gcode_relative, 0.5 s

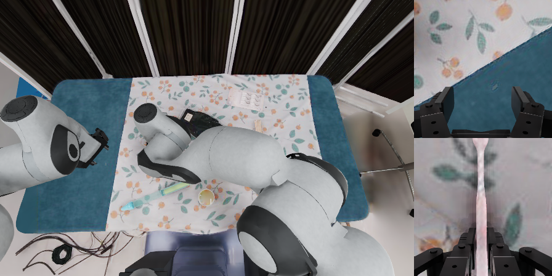R 516 193 23, -1 0 -100, 0 -100 0, 10. L 452 395 174, 0 0 -100, -84 54 0, 53. Camera 242 34 859, 36 -2 -93, -2 -100 2

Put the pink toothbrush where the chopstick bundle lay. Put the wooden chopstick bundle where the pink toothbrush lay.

T1 G91 G1 X0.3 Y0.0 Z20.1 A0.0 B0.0 C0.0 S33.7
T2 G91 G1 X0.0 Y0.0 Z0.0 A0.0 B0.0 C0.0 S54.1
